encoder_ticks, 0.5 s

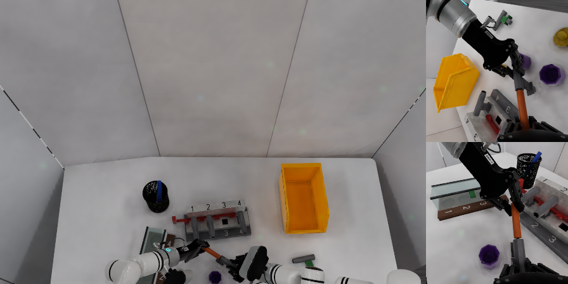R joints 37 90 -157 -91 -147 -22 204, 319 -12 60, 31 56 -76, 87 -50 -2, 18. L joints -14 -106 104 84 112 56 -42, 369 76 95, 34 -63 -69, -43 55 -71, 15. Camera 56 58 1359, 48 -2 -88, -3 -100 0
2471,3072,259,1009,379,1794,4365,18,1883,843,3228,3003,3327,2688,1567,15

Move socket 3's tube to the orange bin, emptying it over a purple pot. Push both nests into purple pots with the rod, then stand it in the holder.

2472,3072,260,1009,379,1794,4365,0,1856,890,3186,2963,3259,2719,1611,0
